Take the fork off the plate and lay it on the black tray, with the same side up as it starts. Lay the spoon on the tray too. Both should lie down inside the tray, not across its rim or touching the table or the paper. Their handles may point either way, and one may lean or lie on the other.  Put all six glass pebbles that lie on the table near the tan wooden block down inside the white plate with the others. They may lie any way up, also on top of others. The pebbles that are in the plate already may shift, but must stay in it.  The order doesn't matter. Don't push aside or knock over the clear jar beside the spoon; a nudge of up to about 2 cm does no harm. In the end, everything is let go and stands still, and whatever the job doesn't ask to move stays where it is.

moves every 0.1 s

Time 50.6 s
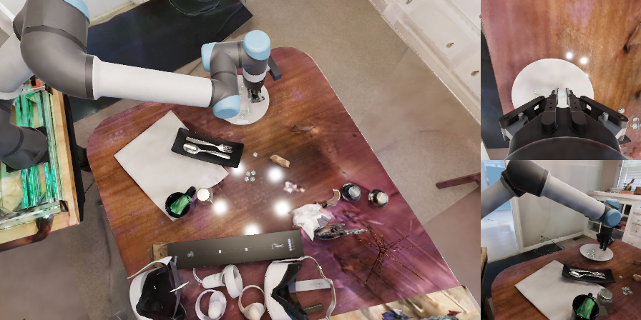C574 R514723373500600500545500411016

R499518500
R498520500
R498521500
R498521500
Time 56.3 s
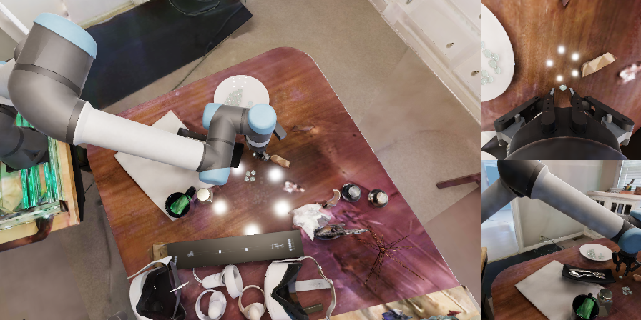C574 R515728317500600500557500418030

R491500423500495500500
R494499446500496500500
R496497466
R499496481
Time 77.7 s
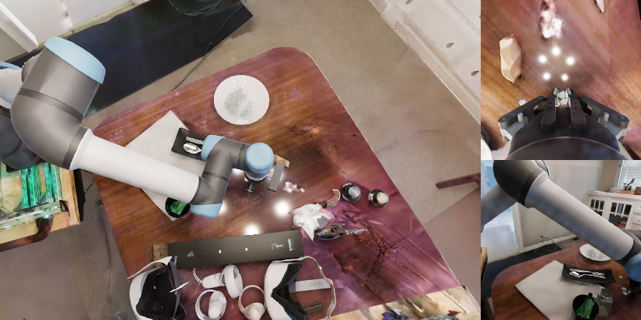C574 R514735295501600500466500406018

R498498500
R498498500
R498498500
R498498500
R498493500
R498488500
R498482502
R499477503
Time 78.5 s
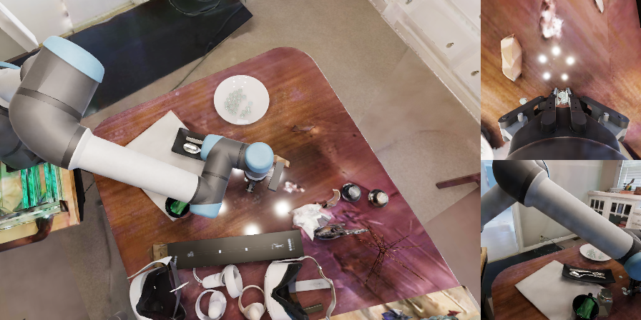C574 R514733295500600500466500406018

R499474505
R499472506
R499470506
R499470506
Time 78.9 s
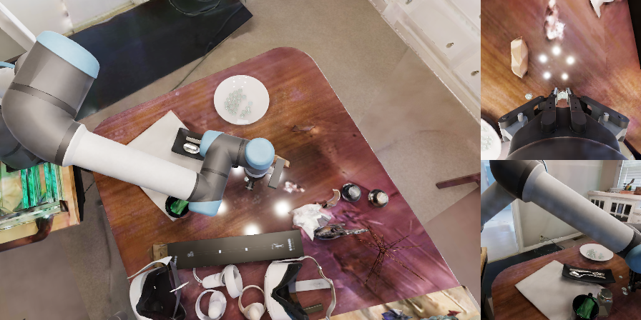C574 R514728296500600500466500406018

R499475505
R500481503
R500486502
R500490501
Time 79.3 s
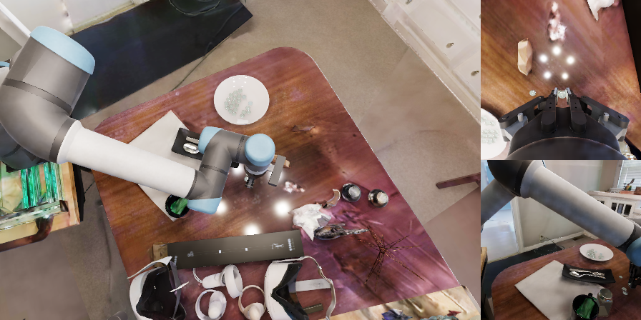C574 R514725297500600500466500406018

R500492500
R501492500
R501493499
R500495500
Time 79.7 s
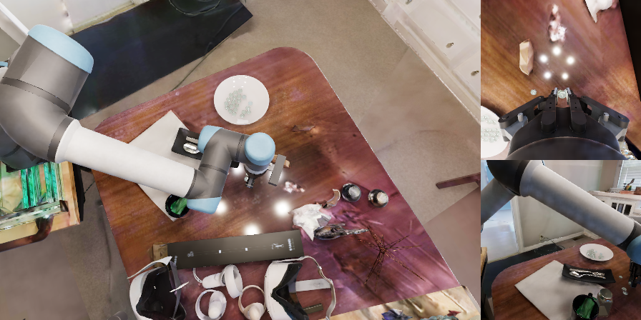C574 R514723297500600500466500406018

R500497500
hold
hold
R500502500
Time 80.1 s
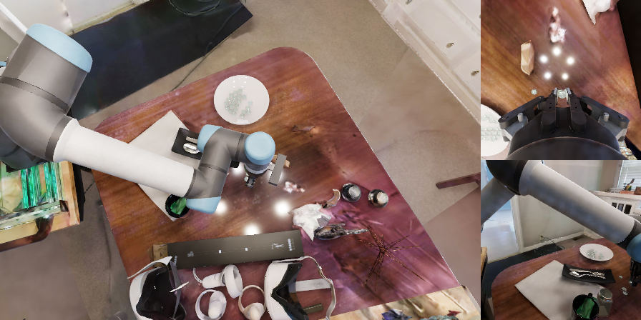C574 R514722297501600500466500406018

R499503500
R499503500
R499503500
R500502500
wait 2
R501501516
R501500558500502500490
R498499615500504500490
R497498608500504500490
R488495648500506500490
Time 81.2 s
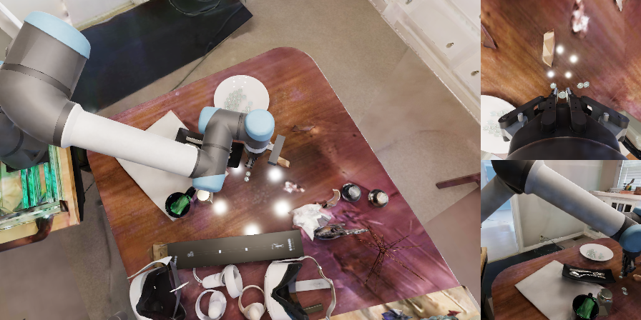C574 R514723317500600500464500407018

R489495615500504500490
R478493641500505500490
R481494608500504500490
R474493619500504500490
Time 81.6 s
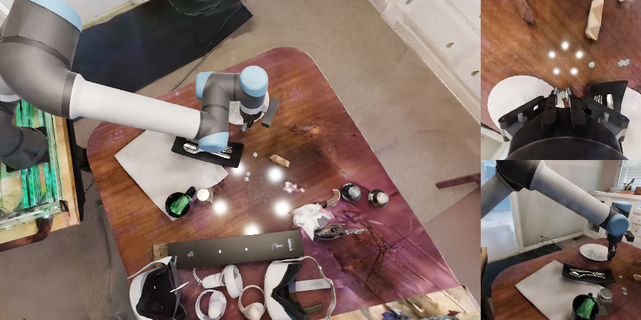C574 R510723347500600500460500408018

R474493603500504499490
R480494577500503499490
R486495551
R492495528
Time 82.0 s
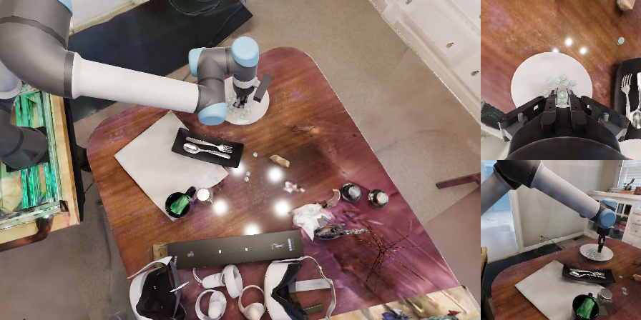C574 R505722367500600500458500409018

R496496514
R498496506
R500496503
R501497500
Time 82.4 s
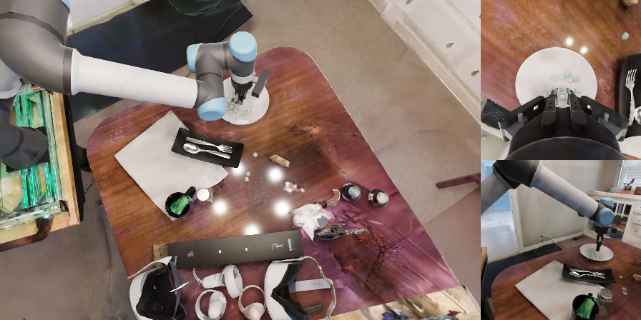C574 R504722370500600500457500410018

R501498498
R501499498
R501500498
R501500498
R501501498
R500501498
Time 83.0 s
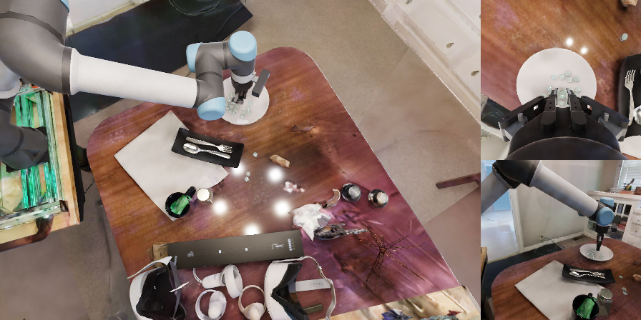C574 R504721370501600500458500409018

hold
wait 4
R500507501
R500513501
R500519501
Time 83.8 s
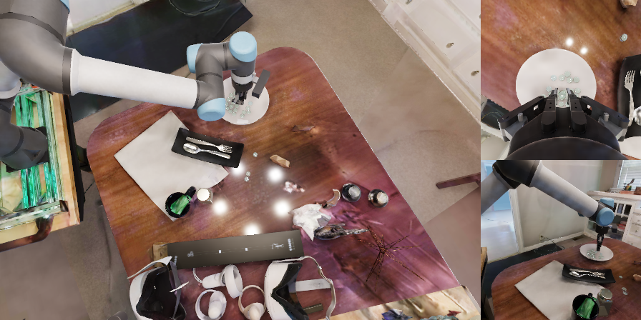C574 R504722370501600500458500409018

R500523501
R500525501
R499525501
R499525501
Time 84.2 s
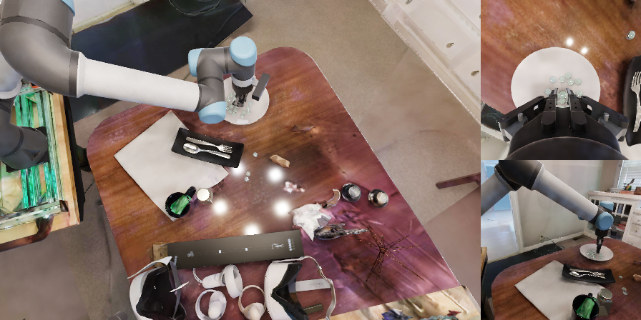C574 R505726370501600500458500409018

R499519501
R499516501
R499513501
R499510501
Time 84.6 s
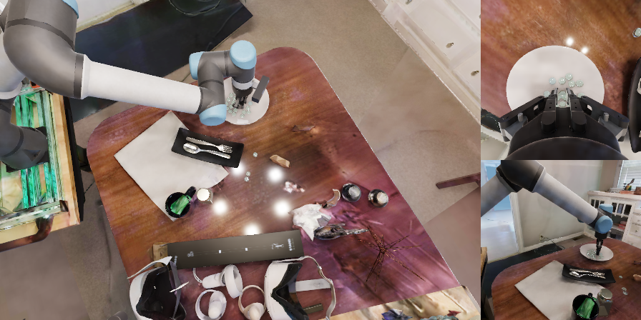C574 R505730370501600500458500409018

R499508501
R499506501500500501514
R499505501500500501512
R499504501500500501512
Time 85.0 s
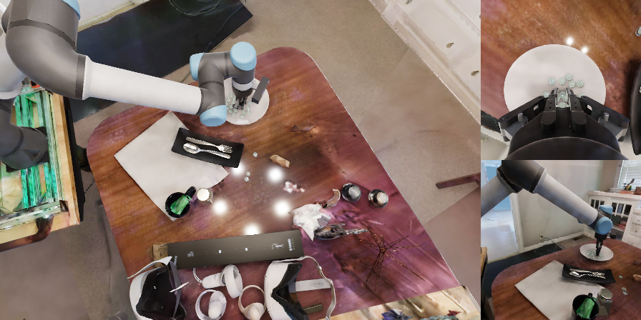C574 R504731370500600500457500409020

R499502501500500500512
R499500501500500500508
R500499500
hold
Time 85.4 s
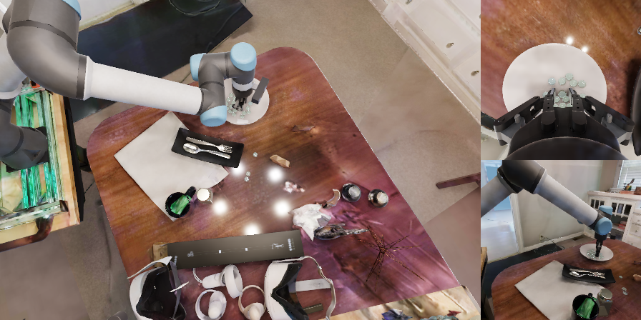C574 R504732370500600500457500410030

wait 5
R500494500
R500488500
R501483498
R502479496
R502477494
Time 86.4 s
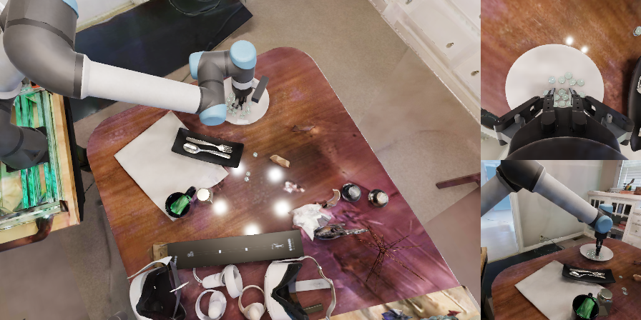C574 R504729370500600500458500409030

R503475492
R503476492
R503481494
R503487495
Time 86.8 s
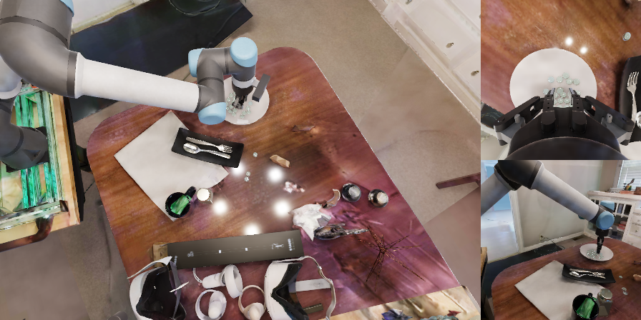C574 R504724368500600500458500409030

R502491497
R502494498
R502495499
R502496499
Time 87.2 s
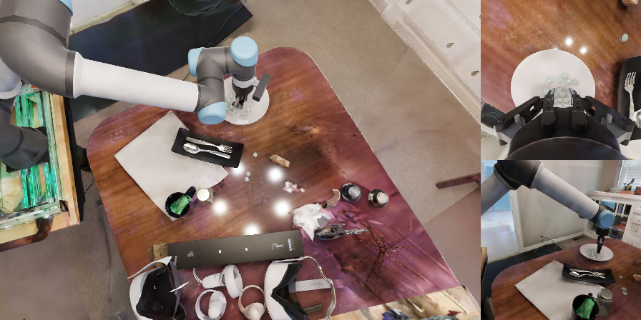C574 R504723368500600500458500409030

R502496499
R501497499
hold
hold
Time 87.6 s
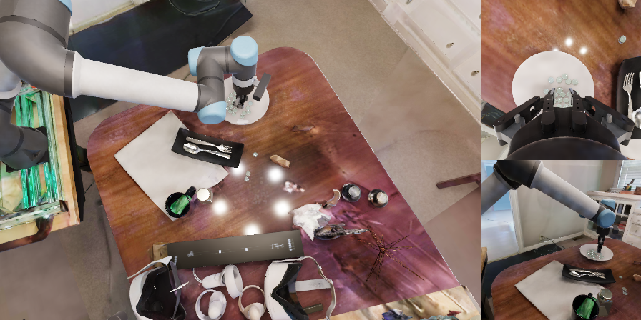C574 R505722368500600500457500409030

hold
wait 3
R508501472500503500500
R524501409500510500500
R534501346500517500500
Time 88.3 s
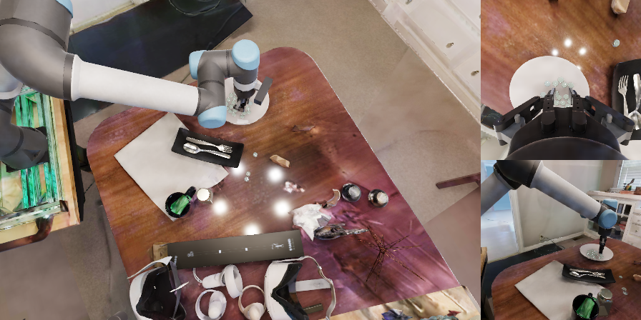C574 R507722360501600500455500411030

R530501358500515500500
R521503390500512501500
R513504404500510501500
R507505436500507501500
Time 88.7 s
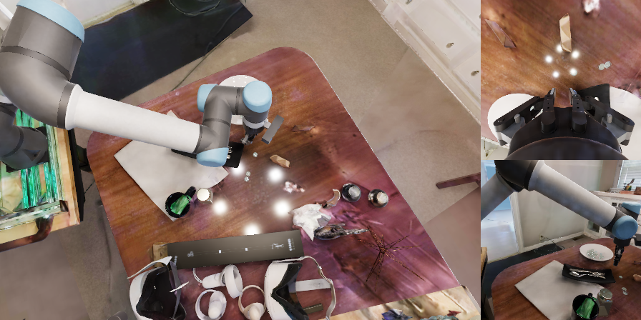C574 R514721330501600500445500416030

R504505456500505501500
R502505474
R501505487
R500505494
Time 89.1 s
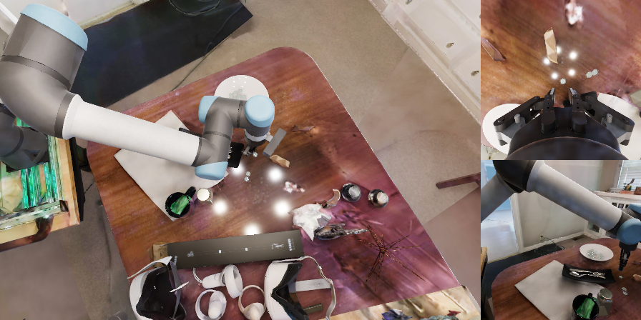C574 R514721321501600500442500418030

R499506498
R499505499
R499504500
R499503501
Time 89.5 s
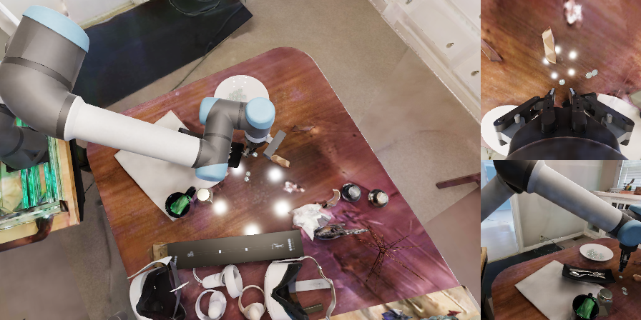C574 R514722321500600500442500419030

R500501501
hold
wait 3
R501504500
R502508499
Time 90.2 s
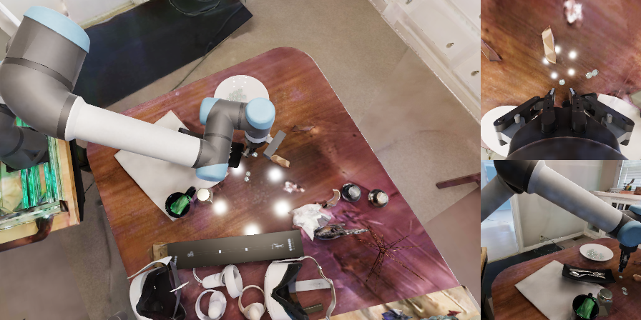C574 R514723321500600500442500419030

R502512498
R503515498
R503515498
R503515497
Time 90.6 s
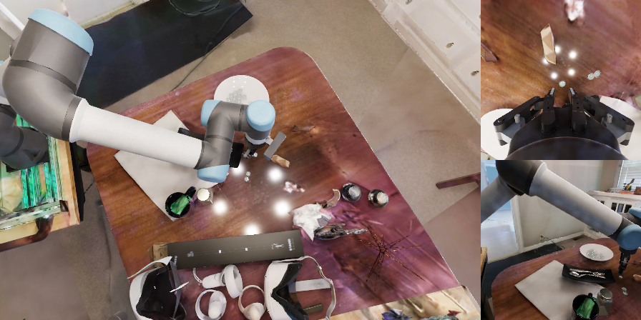C574 R515726321500600500442499418030

R503512497
R503511497
R502510497
R502510497
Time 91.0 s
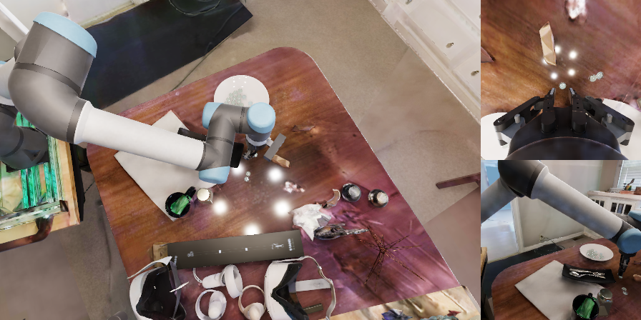C574 R515729321500600500442499418030

R502509497
R502509497
R502508497
R502507497
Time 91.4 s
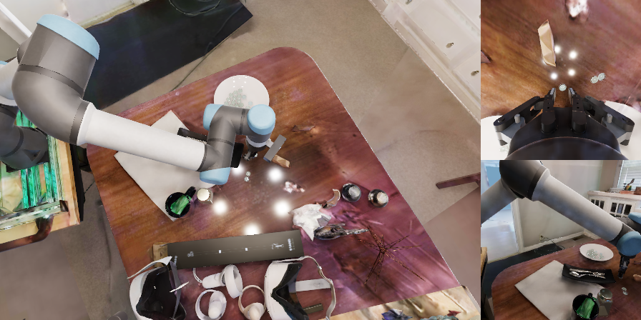C574 R516731320500600500442499418030

R502506497
R502506497
R502505497
R501505497
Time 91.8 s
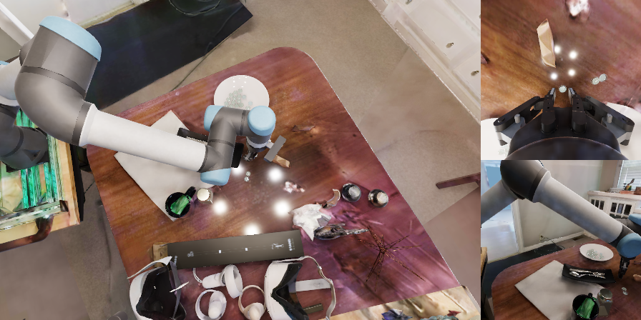C574 R516732320500600500442499418030

R501505497
R501505497
R501505497
R501504498
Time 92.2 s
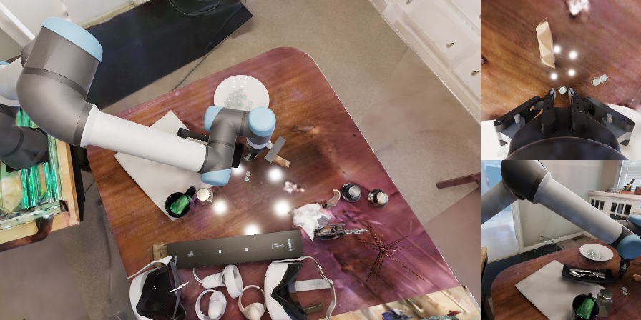C574 R516733320500600500442500418030

R501504498
R501504498
R502504497
R502504497
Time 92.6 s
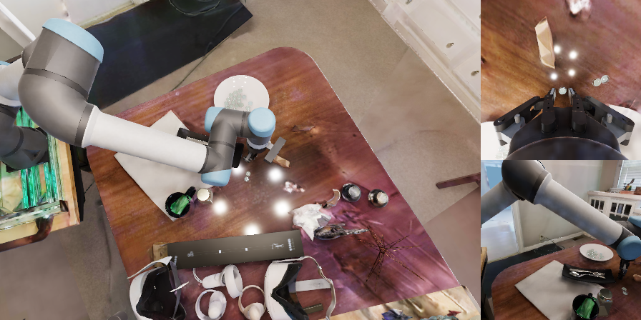C574 R516734320500600500442499418030

R501503497
R501503498
R501502498
R501501498
R501501498
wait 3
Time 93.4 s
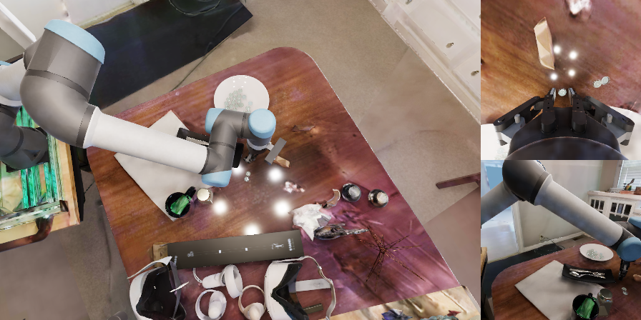C574 R516735319500600500442500418030

hold
hold
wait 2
R499500500500500500470
R499500500500500500470
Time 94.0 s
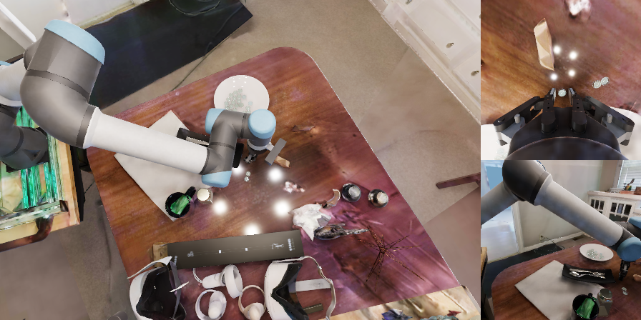C574 R517735319500600500442500418030

R499500501500500500470
hold
R499501500500500500482
R498500500500500500484
